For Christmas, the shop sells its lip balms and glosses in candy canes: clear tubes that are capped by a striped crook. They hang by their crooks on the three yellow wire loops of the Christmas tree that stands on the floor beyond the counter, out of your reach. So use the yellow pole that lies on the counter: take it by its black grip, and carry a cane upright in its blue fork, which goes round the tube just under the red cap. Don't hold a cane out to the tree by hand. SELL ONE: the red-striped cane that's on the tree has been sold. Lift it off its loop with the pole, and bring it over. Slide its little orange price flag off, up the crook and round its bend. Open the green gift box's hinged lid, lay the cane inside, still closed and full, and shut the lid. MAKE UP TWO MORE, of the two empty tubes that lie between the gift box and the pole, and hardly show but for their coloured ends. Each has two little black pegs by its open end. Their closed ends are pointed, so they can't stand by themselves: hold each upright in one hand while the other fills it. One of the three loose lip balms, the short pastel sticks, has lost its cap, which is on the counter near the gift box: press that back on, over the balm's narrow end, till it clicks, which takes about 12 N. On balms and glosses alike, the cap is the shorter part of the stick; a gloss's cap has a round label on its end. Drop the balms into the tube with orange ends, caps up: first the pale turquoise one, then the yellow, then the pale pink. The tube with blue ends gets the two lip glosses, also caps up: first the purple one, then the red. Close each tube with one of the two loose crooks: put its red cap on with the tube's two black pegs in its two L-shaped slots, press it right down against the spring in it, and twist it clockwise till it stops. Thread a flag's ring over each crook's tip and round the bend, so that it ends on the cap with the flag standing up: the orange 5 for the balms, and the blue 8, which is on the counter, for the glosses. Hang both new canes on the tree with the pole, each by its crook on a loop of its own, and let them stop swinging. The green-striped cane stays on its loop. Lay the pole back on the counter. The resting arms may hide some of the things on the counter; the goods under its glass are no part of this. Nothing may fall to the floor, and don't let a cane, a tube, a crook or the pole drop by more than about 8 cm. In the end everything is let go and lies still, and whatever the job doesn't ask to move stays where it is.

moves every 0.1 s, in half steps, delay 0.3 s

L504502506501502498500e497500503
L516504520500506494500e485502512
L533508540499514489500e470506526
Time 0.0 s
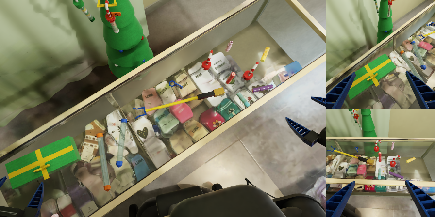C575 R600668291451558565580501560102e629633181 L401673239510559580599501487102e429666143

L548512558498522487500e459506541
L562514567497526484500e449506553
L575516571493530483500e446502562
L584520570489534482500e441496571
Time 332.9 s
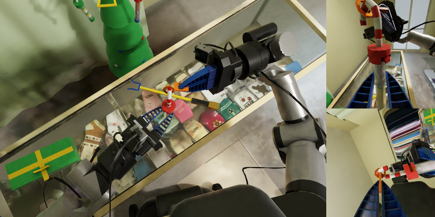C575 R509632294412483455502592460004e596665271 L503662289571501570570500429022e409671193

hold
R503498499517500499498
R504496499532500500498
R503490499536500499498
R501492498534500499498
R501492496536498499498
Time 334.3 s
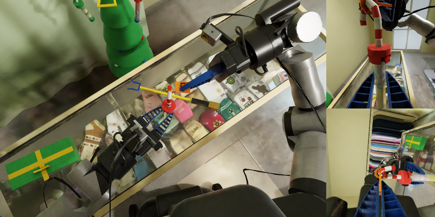C575 R510631292412515454504597524004e599651277 L503662289571501570570500429022e409671193

R499498491536500499498
R499500491534500499498e523480495
R501500492530500499498e523480495
R500502494522500499498
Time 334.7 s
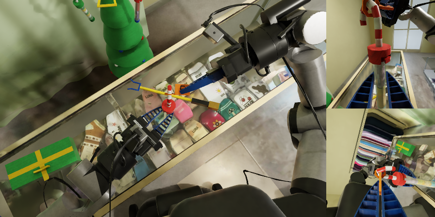C575 R510632291413528459505587549004e601648278 L503662289571501570570500429022e409671193

R499502496522500499498
R499502496525500500498
R500502494523500499498
R502502494523500499498
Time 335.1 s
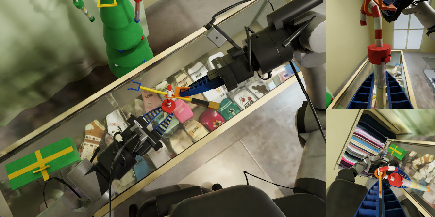C575 R510633290413535465505576564004e604645277 L503662289571501570570500429022e409671193

R502502494527500501498
R499502496523500501498
R499502496523500499498
R499504496528500499498
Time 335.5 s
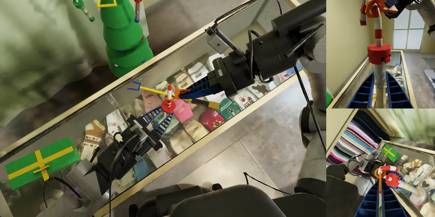C575 R510633289413542473505563578004e606644276 L503662289571501570570500429022e409671193

R501502496522500499498
R501504496522500499498
R499504497527500501498
R499504496521500501498
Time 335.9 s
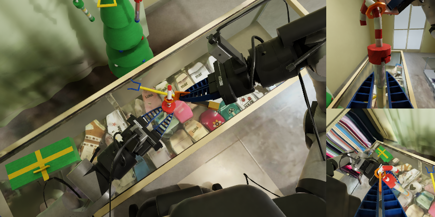C575 R510634288414546480506549587004e608644275 L503662289571501570570500429022e409671193

R501504496522500499498
R501504498528500499498
R499502496523498501498
R499504496521498501498
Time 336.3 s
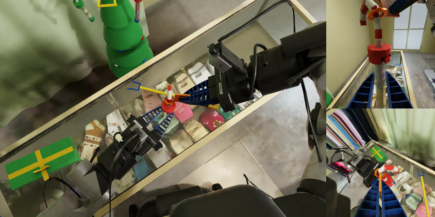C575 R510635288414550488506533594004e610644273 L503662289571501570570500429022e409671193

R501506498523500499498
R501506496523500499498
R501506498519500500498
R501506498517500499498
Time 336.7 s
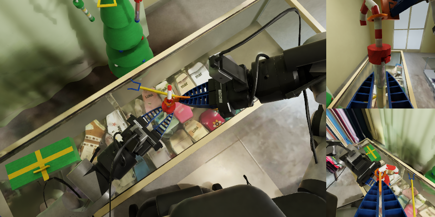C575 R510636288414551497505515599004e612644272 L503662289571501570570500429022e409671193

R501506498517500499498
R501506498515500501498
R500506500508500501498
R498506499
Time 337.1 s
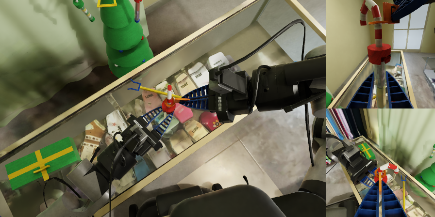C575 R510637287414551504506502600004e613645270 L503662289571501570570500429022e409671193

R498506499
R498506499
R500506500
R501506498
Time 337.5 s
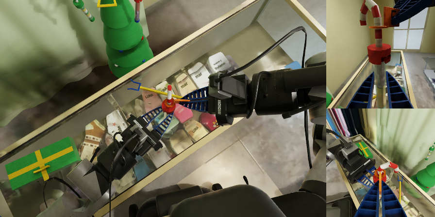C575 R510639287414551506506498600004e614646269 L503662289571501570570500429022e409671193

R499506497
R498506499
R498506499
R498506499
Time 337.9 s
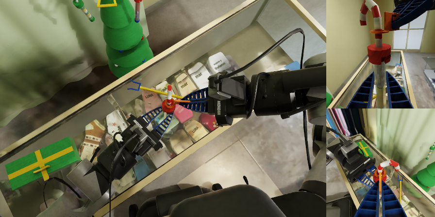C575 R510640287414551506506498600004e614647269 L503662289571501570570500429022e409671193

R498506499
R500508500
R501508498
R499508497
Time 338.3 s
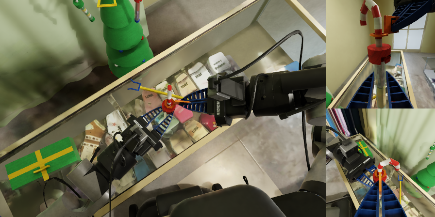C575 R510641288414551506506498600004e615648268 L503662289571501570570500429022e409671193

R498506499
R498506499
R498506499
R498506499
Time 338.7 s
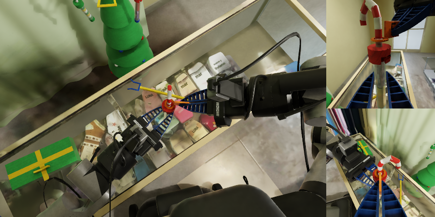C575 R510643287414551506506498600004e615649268 L503662289571501570570500429022e409671193

R498508499
R499508497
R499504497
hold
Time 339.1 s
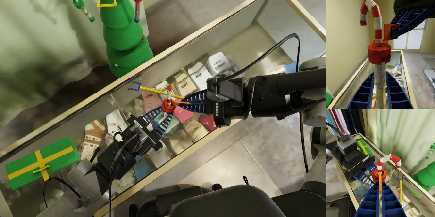C575 R510644288414551506506498600004e615650267 L503662289571501570570500429022e409671193

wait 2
R500500500499500502528
R500502500498500499528
R500500500498500499519
hold
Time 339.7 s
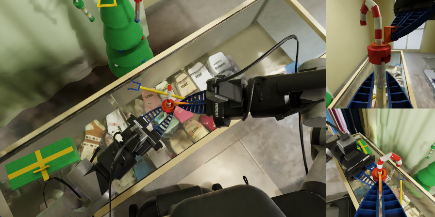C575 R510645287414551506506498600011e615651267 L503662289571501570570500429022e409671193

hold
hold
hold
hold
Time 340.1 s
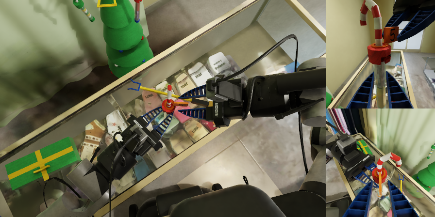C575 R510645288414551506506498600030e615650267 L503662289571501570570500429022e409671193

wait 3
R530476497500500500516
R561450495500500500516
R573436503504502501508
R573438503
R542462506
R513486506
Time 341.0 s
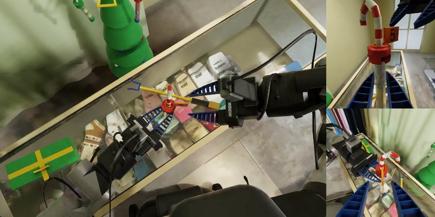C575 R519637286414551504504499600045e618647265 L503662289571501570570500429022e409671193

hold
hold
hold
R497512516499502502500e501508496
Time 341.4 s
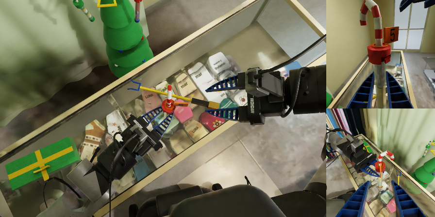C575 R525632286414551506505498600045e621646263 L503662289571501570570500429022e409671193

R490550556495508503500e501524490
R488610599489516503500e501546477
R496680621486520498500e501564465
R514746610487522487500e501572452
R533788572490520478500e502570442
R547788522492512474500e502562437
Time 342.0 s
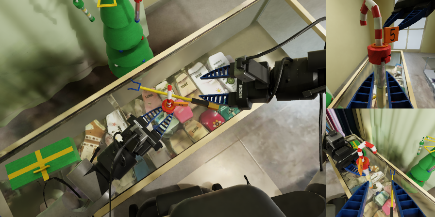C575 R523652306415550513515500599045e621653259 L503662289571501570570500429022e409671193

R547744484492506474500e501548446
R533656475493502483500e499528464
R512562483496500494500e501512485
R501514496
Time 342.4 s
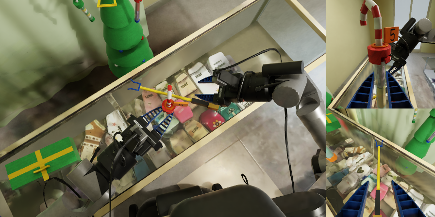C575 R532707315427565520525499597045e621664249 L503662289571501570570500429022e409671193

hold
hold
hold
R496514501e496506499
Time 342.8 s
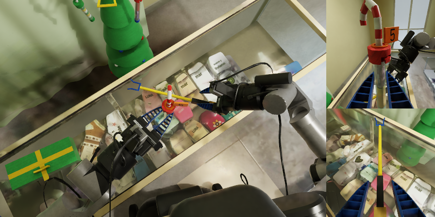C575 R534715313428567519525500597045e620667246 L503662289571501570570500429022e409671193

R491536503e486518498
R489542503e484520497
R491520501e492510499
R497504501
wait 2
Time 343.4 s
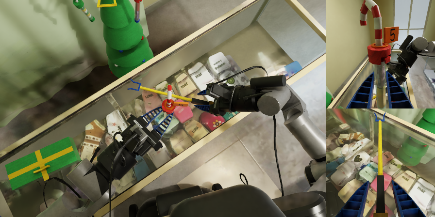C575 R532721313428567518525501597045e619669246 L503662289571501570570500429022e409671193

hold
R499502502
R499504502
R497506501
R497506503
R497506501
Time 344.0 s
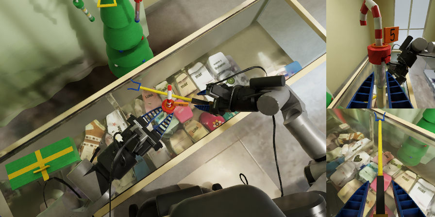C575 R532721313428567518525501597045e618670246 L503662289571501570570500429022e409671193

R497506501
R497506501
R497506501
R497506501
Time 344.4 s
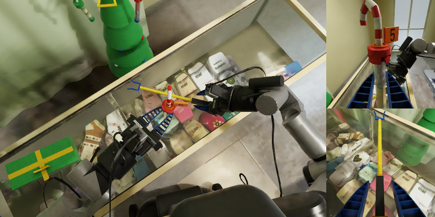C575 R531723314428567518525501597045e618670246 L503662289571501570570500429022e409671193

R497506501
R497506501
R497506501
R497506501
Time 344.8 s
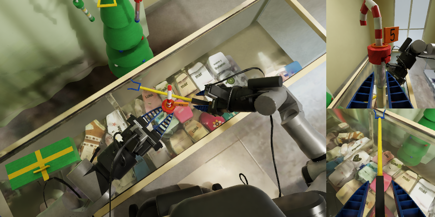C575 R531724314428567518525501597045e617671246 L503662289571501570570500429022e409671193

R497506501e503494505
R497504501e504492506
R500506500
R499506502
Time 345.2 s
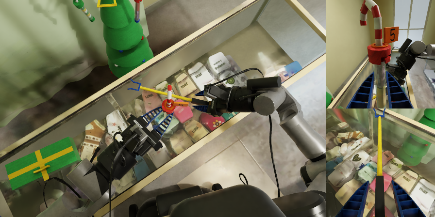C575 R530725314428567519526501597045e617671246 L503662289571501570570500429022e409671193

R497506501
R496506501
R497504501
hold
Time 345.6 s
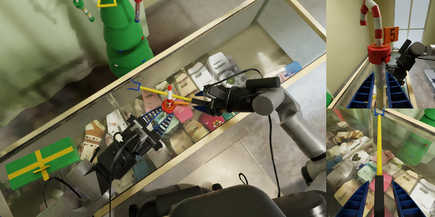C575 R530727314428567519525501597045e617671247 L503662289571501570570500429022e409671193

hold
hold
hold
R498500499500500500460
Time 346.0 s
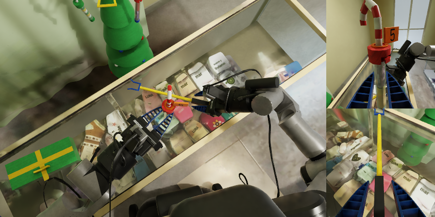C575 R530727314428567519525501597045e617671247 L503662289571501570570500429022e409671193

R500500500500500500460
R500500500500500500470
R500500500500500500485
R500500500500500500485
R500500500500500500485
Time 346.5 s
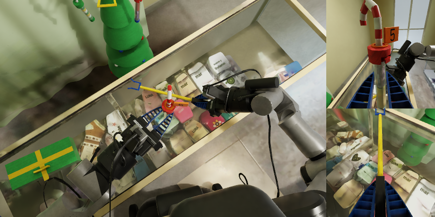C575 R530727314428567518525500597016e617671247 L503662289571501570570500429022e409672193

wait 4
L479502525502492501490e506506502
L427510581504474501490e522528503
L362524636502454501490e543550504
L321542647496444499490e556560504
L323552616492448497490e556554502
L374544568491464495490e540534499
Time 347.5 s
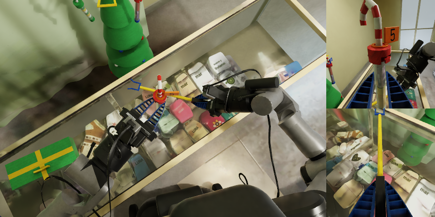C575 R530727314428567518525500597016e617671247 L489664305558500582582503442022e413677193

L446522524495486496490e517514499
L488506504
hold
hold
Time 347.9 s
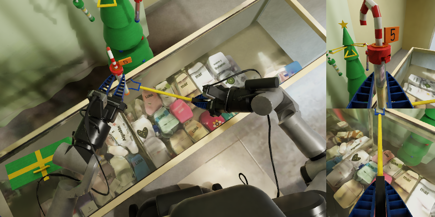C575 R530727314428567518525500597016e617671247 L463672321535503593594499465022e421684194

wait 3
R518482496
R537464491
R552442490
R555428487
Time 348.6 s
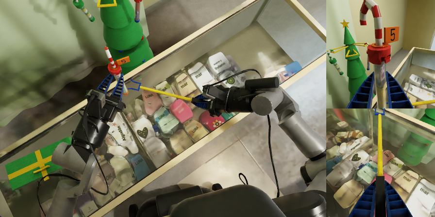C575 R531726313428567518525501597016e618669246 L463672321535503593594499465022e422685194

R542416489503498499490
R527410488
R510400489502496501490
R501398490
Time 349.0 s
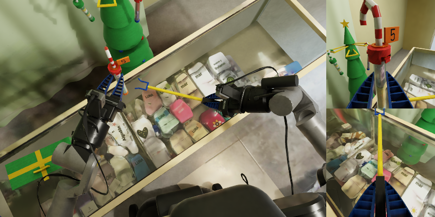C575 R541713310428567517525501597016e626662243 L463672321535503593594499465022e422685194

R498394493503496499490
R496394492504494499490
R496396492504494499490
R496396492
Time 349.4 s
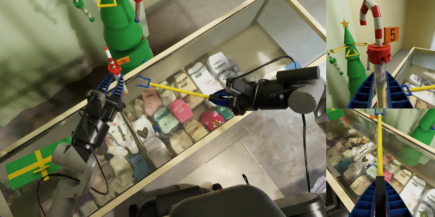C575 R542693307428567515522502597016e630652244 L463672321535503593594499465022e422685194

R496412494502498501490
R496426494504496501490
R499460497
R501484504
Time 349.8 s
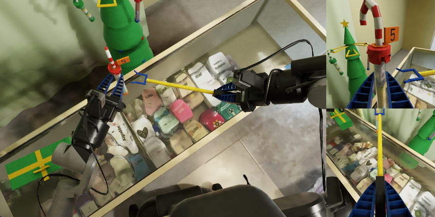C575 R541673305427567513519501598016e632643248 L463672321535503593594499465022e422685194

R501496503
hold
hold
hold
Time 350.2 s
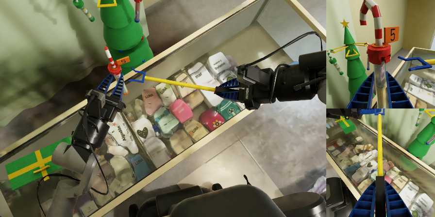C575 R541669305427567513518500598016e632640249 L463672321535503593594499465022e422685194

R489498501
R478500503
R473502504
R473500504501500503490
R473500504
R473502504
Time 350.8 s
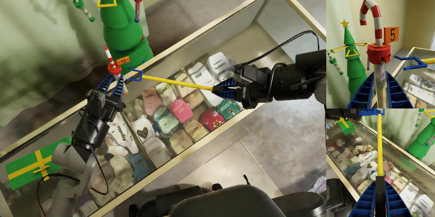C575 R537669306427567513518501598016e631640251 L463672321535503593594499465022e422685194

R482500503
R483498501501498503490
R480500502
R482500503
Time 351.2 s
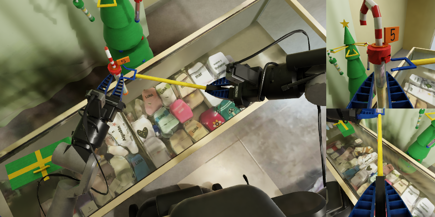C575 R533669306426566514518500598016e629640254 L463672321535503593594499465022e422685194

R484498503
R484498503
R484500503
R486500504
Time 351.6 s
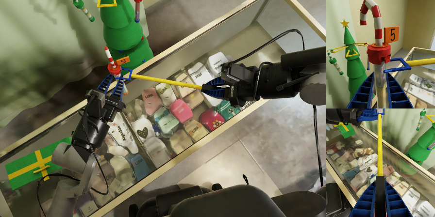C575 R530669307426566514518500598016e628641256 L463672321535503593594499465022e422685194

R487500502
R487498502
R489498503
R489498503
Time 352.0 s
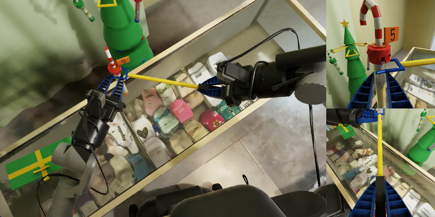C575 R527669307426566514518500598016e627641258 L463672321535503593594499465022e422685194

R491500501
R491500501
R494500500
R494498500
